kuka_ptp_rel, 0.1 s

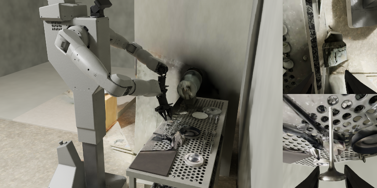R joints -61 -23 96 87 59 -29 89, 584 -37 110, 41 -41 -81, 70 71 0, 36. L joints 30 63 -54 -108 -11 28 71, 453 272 137, -3 -18 -98, -99 14 1, 44. Torso joints -88. Base. Head 0 52. Camera 890 -1572 849, -28 90 -34, 95 30 0

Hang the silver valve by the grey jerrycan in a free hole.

R: PTP_REL {A1 0.04, A2 0.17, A3 0.00, A4 -0.26, A5 0.00, A6 0.00, A7 -0.22}
R: GRIP(31.4)
L: GRIP(44.0)
